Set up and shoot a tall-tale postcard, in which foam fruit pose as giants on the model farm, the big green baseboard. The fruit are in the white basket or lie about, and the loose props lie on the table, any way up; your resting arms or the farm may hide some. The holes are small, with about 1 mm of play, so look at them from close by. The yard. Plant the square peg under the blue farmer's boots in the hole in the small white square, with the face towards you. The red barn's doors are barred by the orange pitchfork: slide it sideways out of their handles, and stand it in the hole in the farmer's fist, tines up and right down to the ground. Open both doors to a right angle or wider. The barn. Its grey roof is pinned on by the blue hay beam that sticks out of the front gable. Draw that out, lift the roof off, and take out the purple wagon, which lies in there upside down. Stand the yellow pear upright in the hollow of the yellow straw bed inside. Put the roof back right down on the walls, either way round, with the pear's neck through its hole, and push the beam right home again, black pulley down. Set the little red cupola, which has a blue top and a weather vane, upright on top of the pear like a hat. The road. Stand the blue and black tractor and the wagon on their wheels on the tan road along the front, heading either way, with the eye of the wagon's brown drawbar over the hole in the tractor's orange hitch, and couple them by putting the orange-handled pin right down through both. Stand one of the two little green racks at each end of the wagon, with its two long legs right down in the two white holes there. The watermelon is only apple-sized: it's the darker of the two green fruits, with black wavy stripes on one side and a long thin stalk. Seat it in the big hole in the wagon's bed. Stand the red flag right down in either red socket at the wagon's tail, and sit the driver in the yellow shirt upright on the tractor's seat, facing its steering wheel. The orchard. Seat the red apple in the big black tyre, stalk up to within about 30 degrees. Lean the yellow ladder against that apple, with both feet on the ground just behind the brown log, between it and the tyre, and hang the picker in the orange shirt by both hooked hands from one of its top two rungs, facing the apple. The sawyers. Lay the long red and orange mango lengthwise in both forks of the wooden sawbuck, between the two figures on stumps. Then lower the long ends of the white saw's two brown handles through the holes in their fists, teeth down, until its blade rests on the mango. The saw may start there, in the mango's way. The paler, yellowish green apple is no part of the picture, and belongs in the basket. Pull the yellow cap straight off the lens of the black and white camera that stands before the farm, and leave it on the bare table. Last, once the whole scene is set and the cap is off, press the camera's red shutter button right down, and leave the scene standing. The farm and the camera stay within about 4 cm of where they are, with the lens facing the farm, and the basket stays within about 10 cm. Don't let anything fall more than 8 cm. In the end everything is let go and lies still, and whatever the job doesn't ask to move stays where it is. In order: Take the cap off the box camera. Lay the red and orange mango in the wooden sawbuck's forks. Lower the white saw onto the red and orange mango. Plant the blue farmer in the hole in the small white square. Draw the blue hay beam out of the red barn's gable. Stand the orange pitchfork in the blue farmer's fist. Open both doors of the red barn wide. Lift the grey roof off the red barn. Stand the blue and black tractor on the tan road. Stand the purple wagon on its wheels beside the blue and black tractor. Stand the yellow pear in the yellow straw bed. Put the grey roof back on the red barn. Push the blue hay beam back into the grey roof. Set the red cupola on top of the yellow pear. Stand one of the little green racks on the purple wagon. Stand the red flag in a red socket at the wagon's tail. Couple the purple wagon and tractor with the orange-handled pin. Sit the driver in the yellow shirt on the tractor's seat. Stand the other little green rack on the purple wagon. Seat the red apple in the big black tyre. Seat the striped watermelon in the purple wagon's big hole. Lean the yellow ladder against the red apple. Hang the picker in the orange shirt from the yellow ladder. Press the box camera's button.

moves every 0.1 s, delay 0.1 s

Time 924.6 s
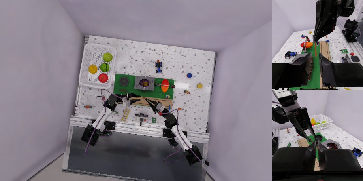C587 R520796247419491558558498581003 L510801248600497496496519402025

L491501500
L493498501
L494497500
R500502500 L494498500
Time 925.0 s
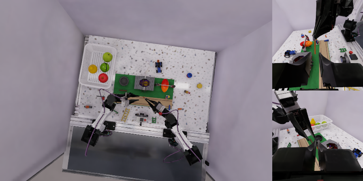C587 R520795247419490558558498581003 L508802248600497496496517402025

L495499500
L497499500
hold
hold
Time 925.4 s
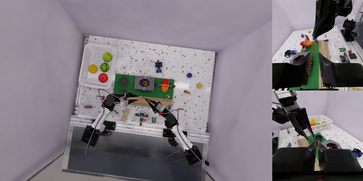C587 R520795247419490558558498581003 L507802248600497495496518402025

hold
hold
hold
hold
hold
